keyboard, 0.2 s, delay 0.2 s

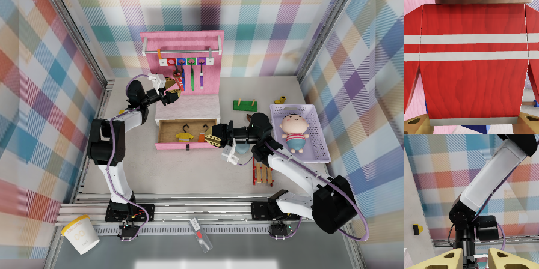R 15 661 372, -100 3 1, -3 -100 8, 16. L -115 705 647, 89 -3 45, 45 0 -89, 51. Camera 954, 0 87 50, 100 1 0

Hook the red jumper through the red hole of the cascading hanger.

R> x1 L> s1 x42
